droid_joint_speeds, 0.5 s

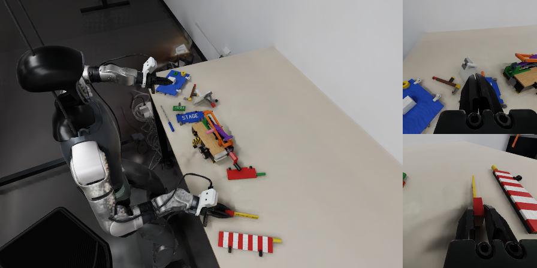R joints 1 -23 10 6 33 2 -39, 326 -297 13, 80 -53 -27, -55 -84 2, 12. L joints 17 77 12 -27 -78 18 8, 323 233 166, 93 -19 -32, -20 -98 -1, 0. Camera 117 -545 792, 26 58 -77, 92 -40 0

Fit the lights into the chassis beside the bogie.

[0.02, -0.11, -0.05, -0.35, 0.12, 0.28, -0.14, 1.00, 0.00, 0.00, 0.00, 0.00, 0.00, 0.00, 0.00, 1.00]
